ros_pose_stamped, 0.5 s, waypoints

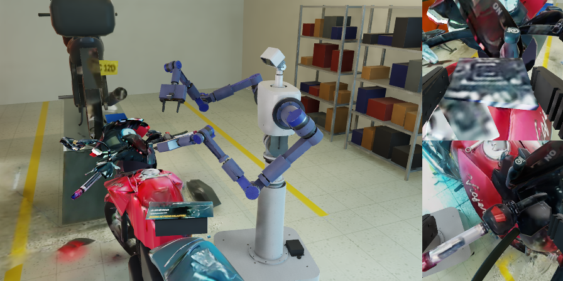R 552 -125 1240, 20 56 -81, 94 -35 -1, 78. L 608 143 1124, 60 -71 -37, -77 -64 -1, 56. Base. Head 15 45. Camera 588 1926 1800, -12 -93 -34, -99 13 0
right_pose: {position: {x: 0.5522, y: -0.1250, z: 1.2399}, orientation: {x: -0.783, y: -0.539, z: -0.253, w: 0.182}}
right_gripper: {position: 0.0780}
left_pose: {position: {x: 0.6079, y: 0.1435, z: 1.1243}, orientation: {x: 0.749, y: -0.354, z: 0.509, w: 0.234}}
left_gripper: {position: 0.0560}
base: {forward: 0.0000, left: 0.0000, turn_left: 0.000}
head: {pan: 0.258, tilt: 0.778}

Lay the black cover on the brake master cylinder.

right_pose: {position: {x: 0.5336, y: -0.0066, z: 1.2219}, orientation: {x: -0.733, y: -0.617, z: -0.217, w: 0.188}}
left_pose: {position: {x: 0.5525, y: 0.1192, z: 1.1592}, orientation: {x: 0.626, y: -0.544, z: 0.423, w: 0.363}}
left_gripper: {position: 0.0449}
head: {pan: 0.257, tilt: 0.777}
